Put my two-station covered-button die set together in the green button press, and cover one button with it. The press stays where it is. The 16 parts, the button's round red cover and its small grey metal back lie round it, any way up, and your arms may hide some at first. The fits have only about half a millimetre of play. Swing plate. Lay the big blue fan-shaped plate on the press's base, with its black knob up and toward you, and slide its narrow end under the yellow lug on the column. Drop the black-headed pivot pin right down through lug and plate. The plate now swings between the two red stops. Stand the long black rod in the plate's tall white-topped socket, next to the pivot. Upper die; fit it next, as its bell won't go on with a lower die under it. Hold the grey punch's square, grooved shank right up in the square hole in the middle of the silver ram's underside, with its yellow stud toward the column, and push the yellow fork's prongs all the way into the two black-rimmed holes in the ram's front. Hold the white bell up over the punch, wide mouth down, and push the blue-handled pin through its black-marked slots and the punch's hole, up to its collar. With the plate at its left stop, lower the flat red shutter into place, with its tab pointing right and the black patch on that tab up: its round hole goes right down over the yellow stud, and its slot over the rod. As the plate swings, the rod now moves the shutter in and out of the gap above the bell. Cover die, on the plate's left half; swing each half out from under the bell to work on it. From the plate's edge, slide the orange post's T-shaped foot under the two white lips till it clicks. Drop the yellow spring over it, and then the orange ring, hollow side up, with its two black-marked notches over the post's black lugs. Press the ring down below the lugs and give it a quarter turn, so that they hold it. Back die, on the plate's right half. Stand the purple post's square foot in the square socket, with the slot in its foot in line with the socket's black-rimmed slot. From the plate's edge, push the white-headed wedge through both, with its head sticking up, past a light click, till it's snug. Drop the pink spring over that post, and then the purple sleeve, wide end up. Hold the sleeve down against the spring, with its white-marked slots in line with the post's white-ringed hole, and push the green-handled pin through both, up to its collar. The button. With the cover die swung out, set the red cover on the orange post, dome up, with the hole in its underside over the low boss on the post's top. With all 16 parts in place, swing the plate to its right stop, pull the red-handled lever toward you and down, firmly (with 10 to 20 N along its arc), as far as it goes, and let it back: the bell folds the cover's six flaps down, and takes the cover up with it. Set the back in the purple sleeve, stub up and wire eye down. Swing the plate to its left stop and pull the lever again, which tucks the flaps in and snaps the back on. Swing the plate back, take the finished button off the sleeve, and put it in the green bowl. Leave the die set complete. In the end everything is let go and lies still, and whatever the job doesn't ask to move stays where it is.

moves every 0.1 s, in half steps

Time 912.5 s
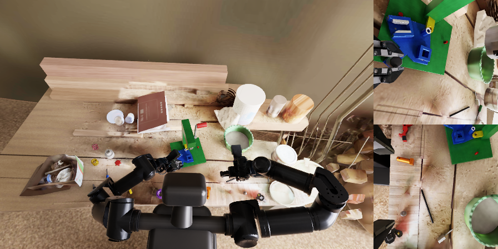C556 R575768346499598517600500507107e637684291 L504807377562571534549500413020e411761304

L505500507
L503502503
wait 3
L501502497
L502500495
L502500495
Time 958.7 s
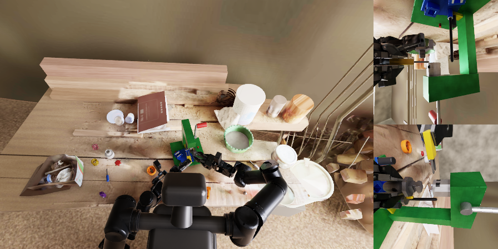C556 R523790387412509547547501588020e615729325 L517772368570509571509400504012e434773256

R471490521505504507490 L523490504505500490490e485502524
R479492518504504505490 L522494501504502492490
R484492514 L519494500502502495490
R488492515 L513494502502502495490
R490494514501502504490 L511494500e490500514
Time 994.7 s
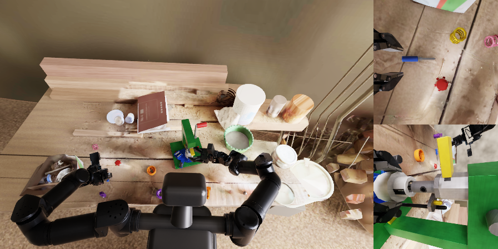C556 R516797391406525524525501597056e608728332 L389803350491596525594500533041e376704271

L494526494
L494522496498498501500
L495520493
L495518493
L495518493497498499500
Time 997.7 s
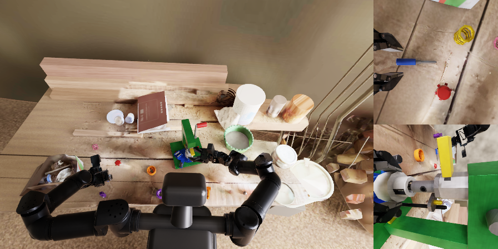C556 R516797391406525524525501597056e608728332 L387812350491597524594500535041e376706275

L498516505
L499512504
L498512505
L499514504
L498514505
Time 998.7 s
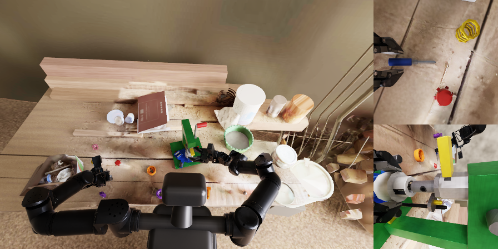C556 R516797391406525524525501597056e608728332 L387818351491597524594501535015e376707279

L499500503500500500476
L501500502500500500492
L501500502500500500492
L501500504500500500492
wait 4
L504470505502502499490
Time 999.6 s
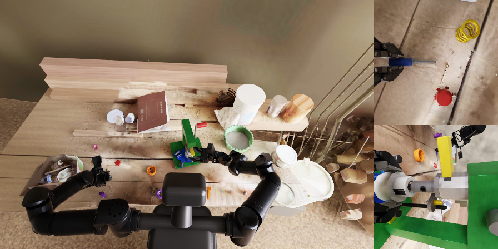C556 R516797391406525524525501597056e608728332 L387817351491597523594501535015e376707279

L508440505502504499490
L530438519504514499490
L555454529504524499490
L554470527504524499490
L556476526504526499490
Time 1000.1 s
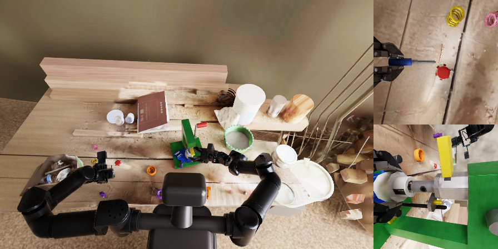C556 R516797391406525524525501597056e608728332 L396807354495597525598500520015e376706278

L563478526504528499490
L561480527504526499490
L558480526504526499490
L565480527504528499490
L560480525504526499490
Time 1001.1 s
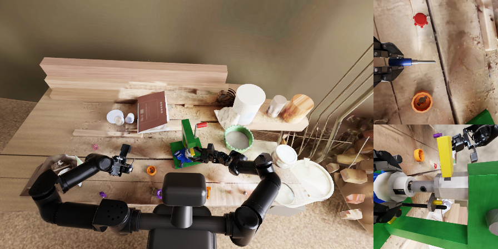C556 R516797391406525524525501597056e608728332 L426799363509596527596498474015e378708294

L560480525504526499490
L558478524504524499490
L566478525504528499490
L560480525504526499490
L560480525504526499490e518514543
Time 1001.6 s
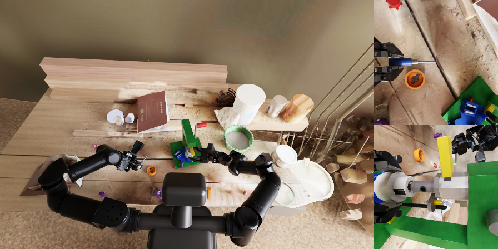C556 R516797391406525524525501597056e608728332 L440795368516595526588499452015e381708305

L563478526504528499490e521516548
L561482521503524497490
L559484521501526497490
L564480524502528499490
L560478525504524499490
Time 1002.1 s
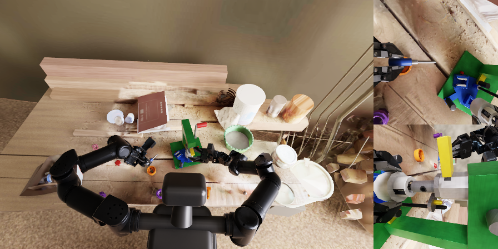C556 R516797392406525524525501597056e608728332 L455791372523595522574498433015e387710317

L559478523504526499490
L565478526504528499490
L560478525504524499490
L559480523504524499490
L564478524504528499490
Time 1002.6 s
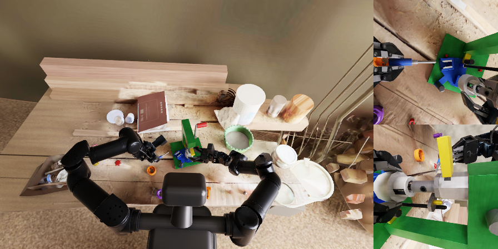C556 R516797392406525524525501597056e608728332 L470787377528594518557499418015e395710328

L561478521504526499490e538504540
L557480522504524499490e539502537
L558482519501524497490
L554482519502522499490
L535488515502514499490
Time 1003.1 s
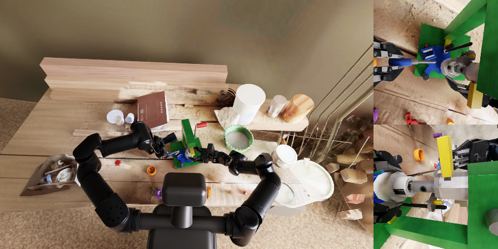C556 R516797392406525524525501597056e608728332 L483783381532594513539500408015e404709336

L529490511502512499490
L525492510502512499490
L527490509502510499490
L520492508500508500490
L517492507500506500490
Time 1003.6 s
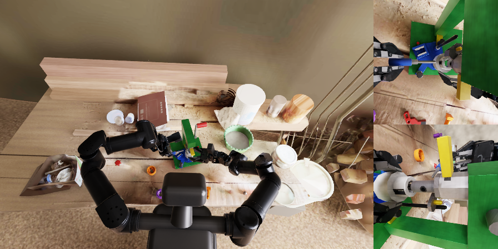C556 R516797392406525524525501597056e608728332 L488782383533594511531500405015e408707340

L515494507502506499490
L515494507502506499490
L513494506502506499490
L513494506
L510496505500504500490
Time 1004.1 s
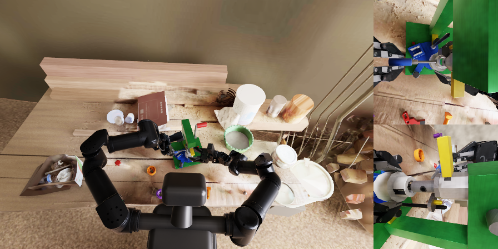C556 R516797392406525524525501597056e608728332 L491781384534594510527501404015e410707341

L505496502
L503496503
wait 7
R503500501
R505500502502500499490
R505496502
R503490501
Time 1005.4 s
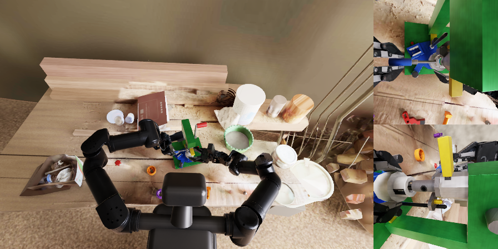C556 R516796392406525525526500597056e609728331 L492780384534594510526501403015e411706341

R500486500
R501486502
R503486501
R502484499
R501486502
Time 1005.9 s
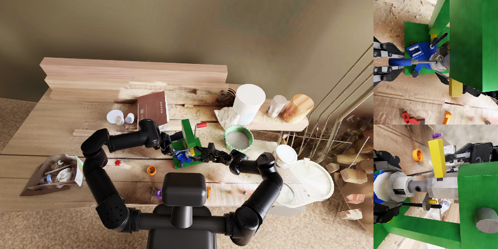C556 R517794391406525525526500597056e610726331 L492780384534594510526501403015e411706341

R501486502
R500486500
R501486502
R500486500
R500484500
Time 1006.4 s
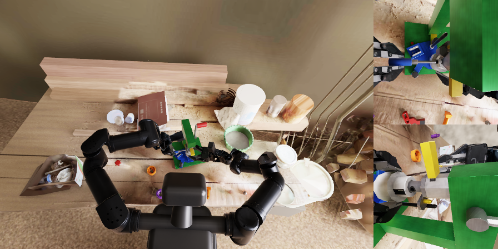C556 R517790391406525525526500597056e611724331 L492780384534594510526501403015e411706341

R500486500
R500486500
R500486500
R500488500
R500486500
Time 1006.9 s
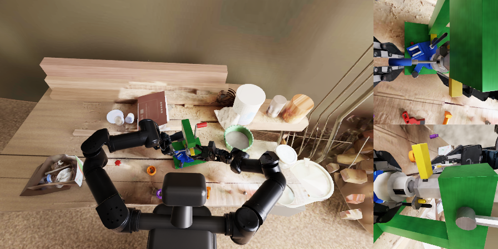C556 R517788391407525525526500597056e612722331 L492780384534594510526501403015e411706341

R502484499
R500486500
R500494500
hold
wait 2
L504502501
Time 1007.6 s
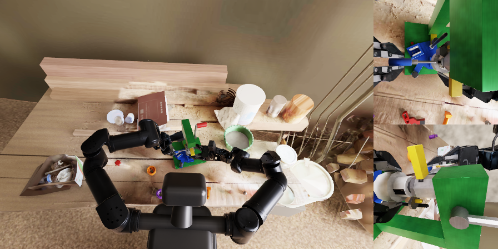C556 R517786391406525525526500597056e613721330 L492780384534594510526501403015e411706342

L510502503
L509502501
L509502501
L511502500
L509502501
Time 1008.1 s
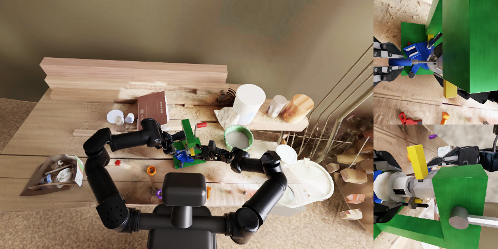C556 R517786391406525525525500597056e613721331 L494780385534593510526501403015e413706343

L509502501
L509502501
L509502501
L509502501
L511502502
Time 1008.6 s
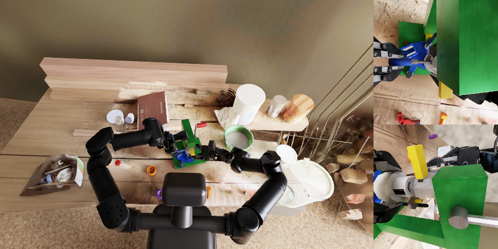C556 R517786391406525525526500597056e613721330 L497781386534594510526501403015e416707344

L511502502
L513500502
L513500502
L511500502
L511500502
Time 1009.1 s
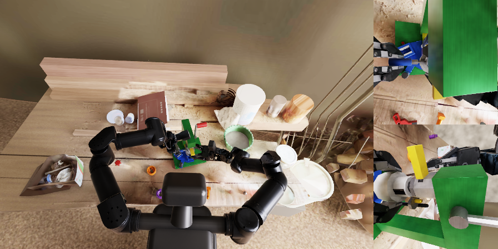C556 R517786391406525525526500597056e613721330 L500781386534594510526501403015e418707346

L511500502
L511500502
L511500502
L513500502
L511500502
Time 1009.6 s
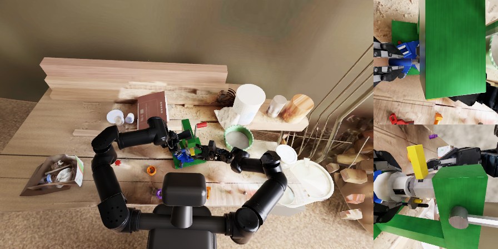C556 R517786391406525525526500597056e613721330 L502781387534594510526501403015e421707347

L511498502
L513496502
L513496500
L508496499
L508496499e500490500
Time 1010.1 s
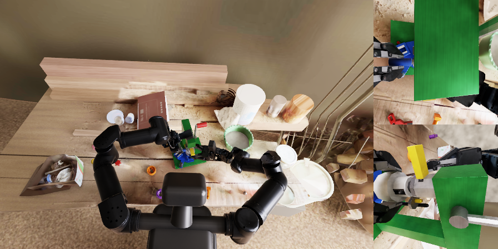C556 R517786391407525525526500597056e613721330 L503780387533594510527501404015e422707347

L508496499e500490500
L508496499
L508498499
L508498499
L508498499
L508498499
L500500500500500500490
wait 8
L504500501
hold
hold
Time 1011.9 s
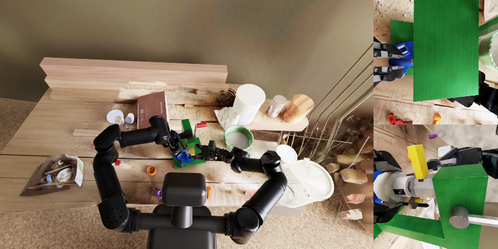C556 R517786391407525525526500597056e613721330 L503780387533594510527500404015e423706347

L502500499
hold
L500500500
hold
L500500500
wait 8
R500498500500500500515 L500500500500500500515
R500498500500500500515 L500500500500500500515
R500500500500502500512 L498500501500500500512
R503502503
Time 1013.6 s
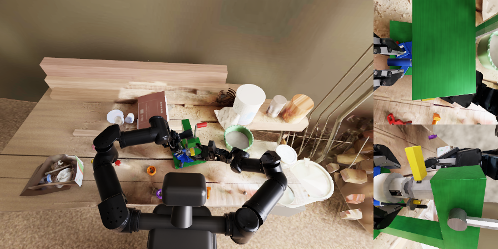C556 R516786391406525525526500597069e614721330 L504780387534594510526501404028e422706347

R505502502
R505502502 L497502499
R505502502 L497502499
R535496496 L488474496
R564488489 L478446491
R556492495 L483452500
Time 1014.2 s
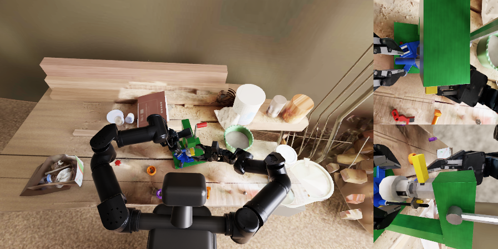C556 R522784389406525525526500597069e617719327 L502774386533594510526500404028e420703346

R550484490493506505460 L490474484501512502515
R555472480484508510460 L491486463499524504515
R551482488488508507468 L492490471501518504510
R544478486484510510487 L495504468501522504500
R544468480474512516500 L499516456501532504500
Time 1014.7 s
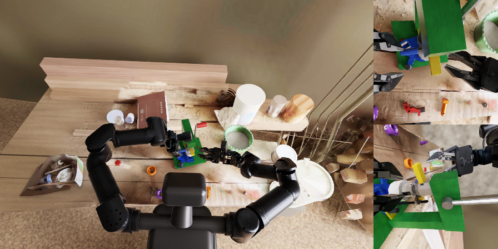C556 R532778385406520527530515594029e625716319 L501772379533594504508502400042e417699345

R553464476471514519500 L499520445499536504500
R551462477473514518500 L497520446500536506500
R552464475473516518500 L498524448502536506500
R552462475471516519500 L499526445501536504500
R552462475471514519500 L497532444499536504500
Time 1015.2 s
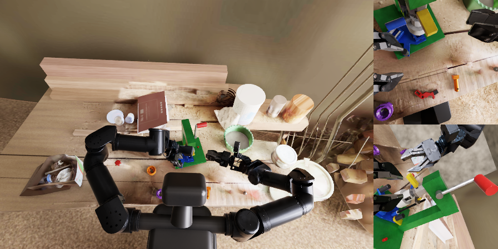C556 R544767377407510534535547581029e635711302 L502778365530595494471503404042e416697344

R551460477473514518500 L497534446500536506500
R551460477473516518500 L497540446500536506500
R551460475473516518500 L499542445500538506500
R551458475473514518500 L497548444500536506500e506518506
R551456477473514520500 L499550445499536504500e509522507
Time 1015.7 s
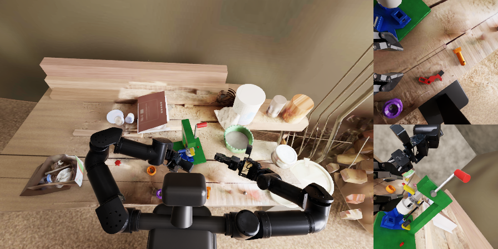C556 R554759371409505542533570563029e639708286 L502786354524596488444503417042e417698345

R552456479473516520500 L500554441498536505500
R552458479473516518500 L498556441499536504500
R546462481476514517500 L499556445499534504500
R539468486481512513500 L497552452498528505500
R532478488486510509500 L497544463499522504500
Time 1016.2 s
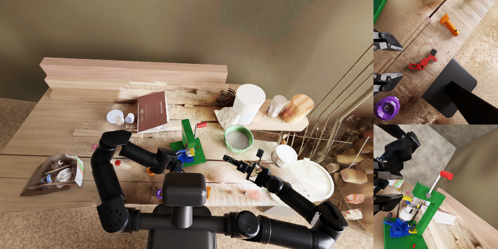C556 R564750365413501550526586543029e640707270 L503799341517597482422502437042e422702347

R519488495493506505500 L498538477499512504500
R511496500 L501534485
R505500502 L501530491500502500500e507526502
R505500502 L499526492e502524499
R505502502 L497520492
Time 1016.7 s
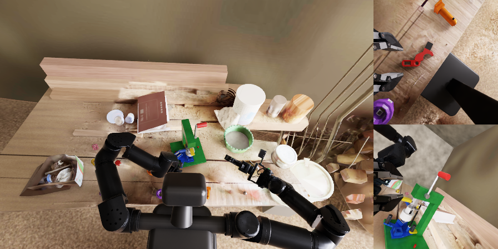C556 R565749365414501551526587541029e640707267 L504805338515597482419501441042e425706348

R505502502 L499516496499500503500
R505502502 L499516498
R505502502 L499516496
R505502502 L499516496500502500500
R504502501 L499514498
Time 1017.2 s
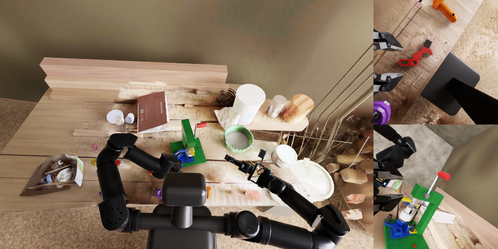C556 R565749365414501551526587541029e640707267 L504808337515597481419501442042e426708349

R504502501 L499508498
L499504498
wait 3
L499516498
L501526496
L502528495
